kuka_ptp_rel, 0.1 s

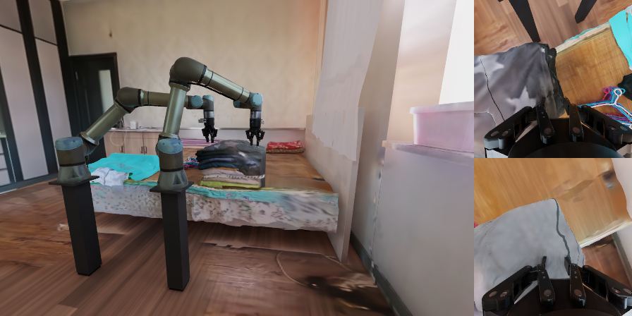R joints 37 -76 96 -109 -90 -207, 444 -670 284, -1 1 -100, -43 -90 -1, 43. L joints 29 -44 48 -95 -89 -35, 510 -333 291, 3 -1 -100, 42 91 1, 45. Camera -887 -803 438, 97 18 -18, 19 -98 0

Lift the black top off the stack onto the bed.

R: PTP_REL {A1 -0.01, A2 -0.46, A3 0.44, A4 -0.41, A5 0.06, A6 -0.36}
R: GRIP(4.0)
L: PTP_REL {A1 0.07, A2 -0.15, A3 0.20, A4 -0.40, A5 -0.19, A6 0.09}
L: GRIP(4.4)
